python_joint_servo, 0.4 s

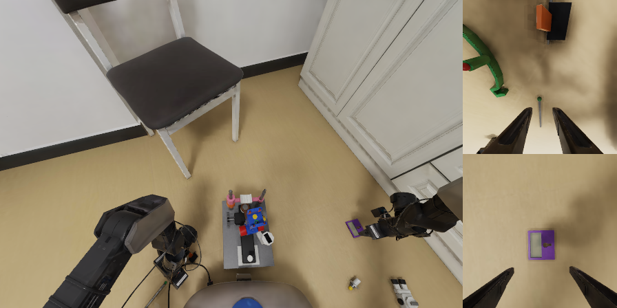R joints -23 159 -89 -7 12 -33, 310 -507 74, 0 2 -100, 21 -98 -2, 76. L joints -18 166 -80 5 18 16, 167 270 57, -38 31 -87, -63 -78 0, 29. Camera 230 40 823, 51 0 -86, -1 -100 0
right.servo_j([-0.399, 2.772, -1.552, -0.126, 0.212, -0.574])
right.gripper.move(0.076)
left.servo_j([-0.309, 2.897, -1.403, 0.083, 0.318, 0.274])
left.gripper.move(0.029)

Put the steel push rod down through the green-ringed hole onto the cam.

right.servo_j([-0.408, 2.809, -1.594, -0.125, 0.203, -0.590])
right.gripper.move(0.077)
left.servo_j([-0.308, 2.897, -1.403, 0.084, 0.319, 0.274])
